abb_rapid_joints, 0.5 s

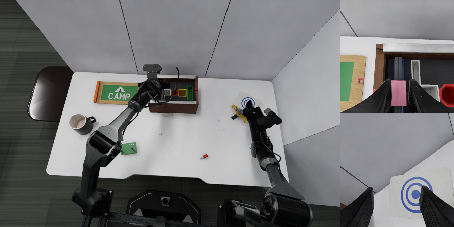R joints -8 89 -39 -9 -27 41, 425 -360 218, 95 -7 -31, -24 -80 -55, 49. L joints -29 127 -116 24 50 -42, 537 85 179, 61 0 -79, 4 -100 3, 19. Camera 52 -18 996, 37 3 -93, 7 -100 0
T_ROB_R: MoveAbsJ [-7.9,88.9,-38.6,-9.5,-26.7,41.0], vmax, fine, tool0;
T_ROB_R: g_MoveTo 49.4;
T_ROB_L: MoveAbsJ [-28.7,127.5,-115.9,23.7,50.2,-41.9], vmax, fine, tool0;
T_ROB_L: g_MoveTo 18.9;

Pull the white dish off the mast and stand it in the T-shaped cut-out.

T_ROB_R: MoveAbsJ [-18.8,94.2,-48.2,18.3,-4.6,45.2], vmax, fine, tool0;
T_ROB_R: g_MoveTo 50.8;
T_ROB_L: MoveAbsJ [-29.3,127.0,-115.7,23.7,50.5,-41.8], vmax, fine, tool0;
T_ROB_L: g_MoveTo 19.9;
